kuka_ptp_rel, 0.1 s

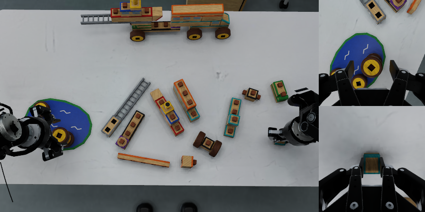R joints 79 -47 -33 78 -34 35 -24, 319 -358 23, 0 0 -100, 14 99 0, 31. L joints -119 48 65 -103 -75 13 22, 325 296 130, 17 -19 -97, -95 -30 -11, 66. Camera 166 21 1005, 26 0 -97, -1 -100 0

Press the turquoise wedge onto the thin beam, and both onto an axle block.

R: PTP_REL {A1 2.18, A2 -1.85, A3 0.08, A4 2.33, A5 0.96, A6 1.08, A7 -1.79}
R: GRIP(0.0)
L: GRIP(66.9)
